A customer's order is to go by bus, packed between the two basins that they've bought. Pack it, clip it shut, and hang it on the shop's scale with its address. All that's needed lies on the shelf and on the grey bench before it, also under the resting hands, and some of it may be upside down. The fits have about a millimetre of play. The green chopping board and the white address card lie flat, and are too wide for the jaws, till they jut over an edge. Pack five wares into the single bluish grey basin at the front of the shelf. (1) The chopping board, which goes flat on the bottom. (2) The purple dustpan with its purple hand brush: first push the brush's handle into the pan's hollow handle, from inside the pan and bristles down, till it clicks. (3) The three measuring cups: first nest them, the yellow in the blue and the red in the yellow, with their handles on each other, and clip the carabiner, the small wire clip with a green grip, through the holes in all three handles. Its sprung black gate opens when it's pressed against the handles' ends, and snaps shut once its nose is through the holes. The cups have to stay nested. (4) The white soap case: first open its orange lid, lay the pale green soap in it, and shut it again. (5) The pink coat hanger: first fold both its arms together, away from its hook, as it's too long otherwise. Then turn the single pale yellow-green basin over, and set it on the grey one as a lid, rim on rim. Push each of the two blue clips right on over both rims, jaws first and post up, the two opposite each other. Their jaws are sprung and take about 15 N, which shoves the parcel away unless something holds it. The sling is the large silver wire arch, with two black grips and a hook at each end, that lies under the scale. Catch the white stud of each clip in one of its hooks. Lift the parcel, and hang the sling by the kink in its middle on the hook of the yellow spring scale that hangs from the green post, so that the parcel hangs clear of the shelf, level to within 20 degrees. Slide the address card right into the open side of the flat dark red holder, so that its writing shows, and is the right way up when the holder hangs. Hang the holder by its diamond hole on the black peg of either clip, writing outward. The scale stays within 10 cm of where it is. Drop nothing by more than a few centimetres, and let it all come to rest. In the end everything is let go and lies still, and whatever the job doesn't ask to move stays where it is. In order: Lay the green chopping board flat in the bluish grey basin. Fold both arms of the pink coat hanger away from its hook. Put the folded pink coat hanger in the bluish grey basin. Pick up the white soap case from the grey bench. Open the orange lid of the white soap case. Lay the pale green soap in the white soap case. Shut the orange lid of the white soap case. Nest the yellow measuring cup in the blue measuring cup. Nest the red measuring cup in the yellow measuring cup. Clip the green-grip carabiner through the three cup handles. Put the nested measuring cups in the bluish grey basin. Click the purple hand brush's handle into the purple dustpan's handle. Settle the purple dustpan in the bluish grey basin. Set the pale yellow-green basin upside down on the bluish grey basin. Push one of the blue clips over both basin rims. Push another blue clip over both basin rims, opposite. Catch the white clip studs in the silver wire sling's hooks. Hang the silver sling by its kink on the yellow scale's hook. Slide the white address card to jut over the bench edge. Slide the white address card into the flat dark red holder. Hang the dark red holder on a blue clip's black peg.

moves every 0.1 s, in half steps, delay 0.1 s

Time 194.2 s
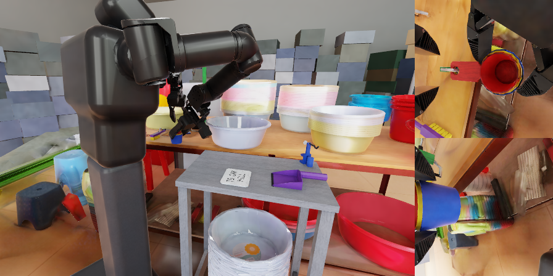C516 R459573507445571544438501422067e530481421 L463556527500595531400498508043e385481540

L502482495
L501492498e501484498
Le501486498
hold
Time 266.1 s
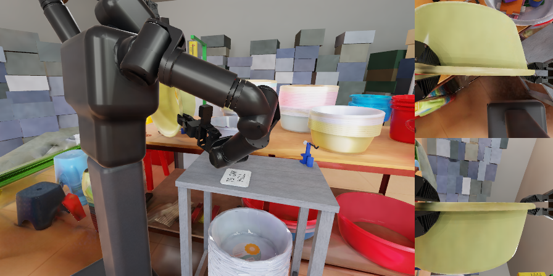C516 R469540485437473573577490563011e531521376 L440487513508599506423510437011e355419474

R519474495505508483490 L493494495504508482490
R513482495503506488490 L495496496503506488490
R513482495503504488490 L496496494503506488490
R516478494505506485490 L496496494505506485490
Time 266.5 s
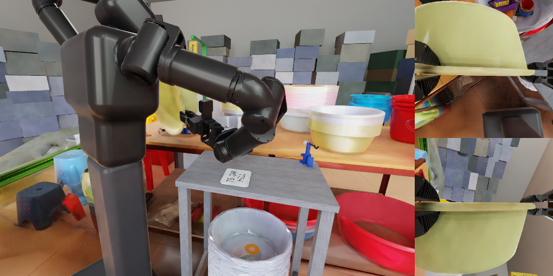C516 R472537484438478576579480559011e533516372 L439486512519598508422520441011e347423475

R516474494505508483490 L496494494505508483490
R511480494503506488490 L495496496503506488490
R511480494503504488490 L497496497503506488490
R514478493505506485490 L497496497505508485490
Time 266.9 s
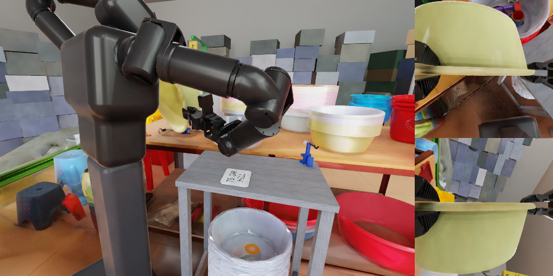C516 R475533483440482578579471554011e534511367 L438485511529595509422529445011e339428475

R515476491505508483490 L495496496505508483490
R510480493503506488490 L495498496504506486490
R511480494503506488490 L499498497504506486490
R514476493505506485490 L500496496505506485490
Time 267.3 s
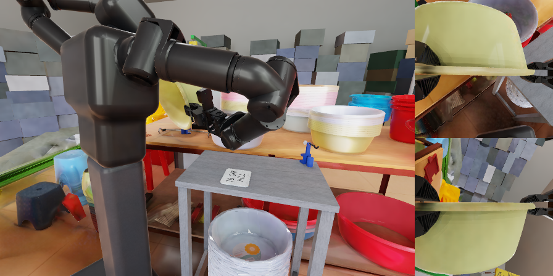C516 R478529481442486580578461549011e534506362 L438484510540591510423539450011e332434476

R515474491505506483490 L500496496505508485490
R511480494504506486490 L499498497503506488490
R510480491503506488490 L499500497504506486490
R513478490505508485490 L502500496505508485490
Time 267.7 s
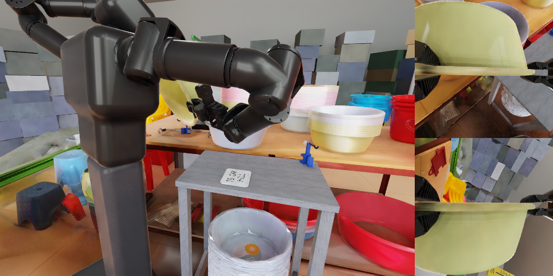C516 R481525480445490583576452544011e533502357 L438484509549586511425548455011e326442478

R515476491505508483490 L502498496505508483490
R510480493503504488490 L499498497504506486490
R511480494503506488490 L501500498504506486490
R514480493505508485490 L503502499505508485490
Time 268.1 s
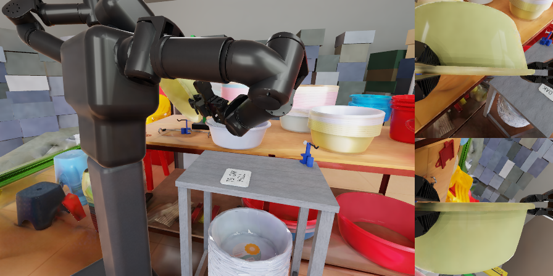C516 R484521478448493585572443539011e531498351 L438484509558581510428557460011e320450480

R517478492505508483490 L505502498505508483490
R511484494503506488490 L503500497503506488490
R511482494503506488490 L504502500504506486490
R517480492504508482490 L506506501504508482490
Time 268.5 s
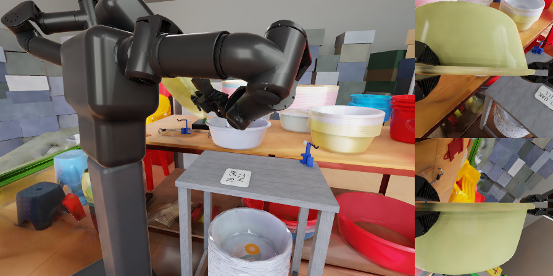C516 R487517477451495587568435534011e529495347 L439484509567574510433565465011e316458481

R517478490504508480490 L507506499504508480490
R510486493503506488490 L505504498502504490490
R511488496503506488490 L506506501503506488490
R518484495505508483490 L512508503505510483490
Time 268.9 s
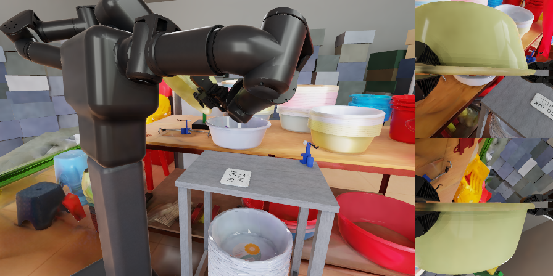C516 R490514476456498590562427529011e527492342 L440485509575566509439573470011e313465481

R518484493505508483490 L512510503504508482490
R522486494504510482490 L515514505504508482490
R524486495504510480490 L519518506505510478490
R517490496505508485490 L514514504503508484490
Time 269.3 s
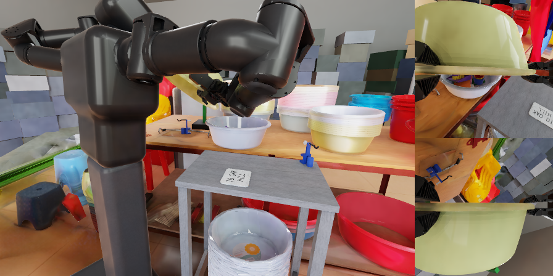C516 R494510475461500592552418522011e524491338 L443488511584554506448583478011e312471481

R516494498503506488490 L512514503501506487490e500502500
R521494498504508486490 L517516505502508486490e502500505
R516498498503506488490 L514516504500506489490
R515500500502506490490 L514516504500504491490
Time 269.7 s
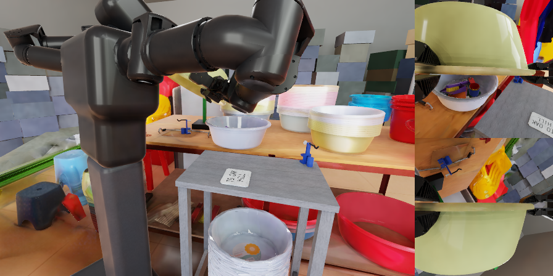C516 R497509474465501594546413518011e522489336 L446490512589546503455587481011e312472482

R520498500503506488490 L517518505503506488490
R515500500502506490490 L515516505501506492490
R517502501501506492490 L515516505501504494490
R519502502502506490490 L517518505502504490490
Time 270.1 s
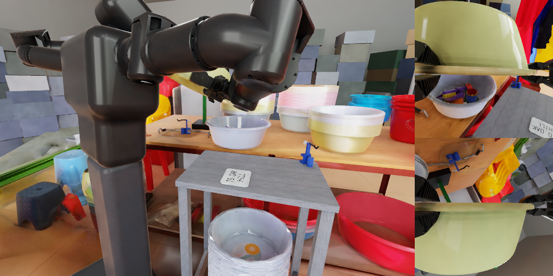C516 R500509474469502595540410515011e522489335 L449493514592540501461591485011e313474486

R516502503501504492490 L514514504501504492490
R516504503501504492490 L514516504501506494490
R519506502502506490490 L519518506501506492490
R516506503502504495490 L514516504501504494490
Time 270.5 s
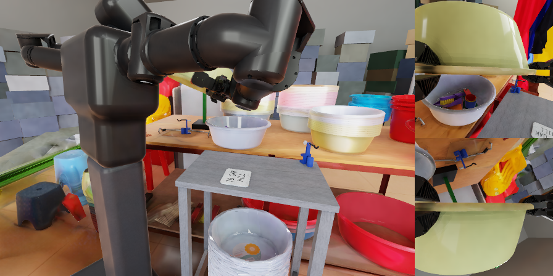C516 R503510475471502596534407512011e522489335 L452496516594534499466593487011e314475490

R516506503502504495490 L514514502501504494490
R518508504501506494490 L517518505501504492490
R516508503500504496490 L514516504500504496490
R516508503500504496490 L514514502500504496490
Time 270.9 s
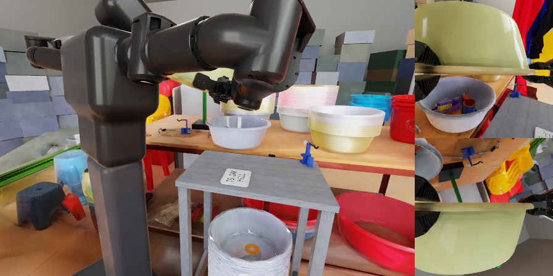C516 R506510475473502596531405511011e522489335 L455499517595530498470595489011e315476495

R518508504501504494490 L515516505501504494490
R516508503502504495490 L515516505501504494490
R516508503502504496490 L514514504500504496490
R514510504500504496490 L512514503500504496490
